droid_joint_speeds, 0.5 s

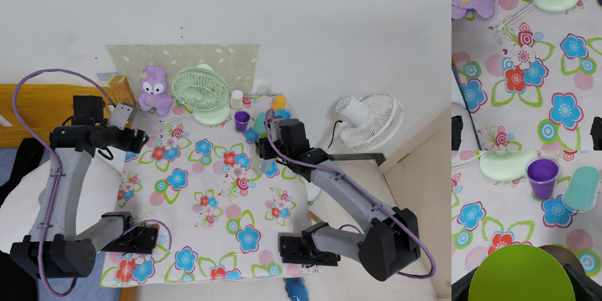R joints 29 67 48 -20 -1 10, 311 -138 207, 67 38 -64, 38 -91 -15, 52. L joints 6 58 66 -61 16 17, 260 289 273, 61 -21 -76, -30 -95 2, 90. Camera -175 -13 909, 53 1 -85, 6 -100 3

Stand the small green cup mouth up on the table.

[0.14, -0.03, -0.44, 0.93, -0.16, 1.04, 0.43, -0.23, -0.09, -0.67, 1.00, 0.72, 0.10, 0.00]
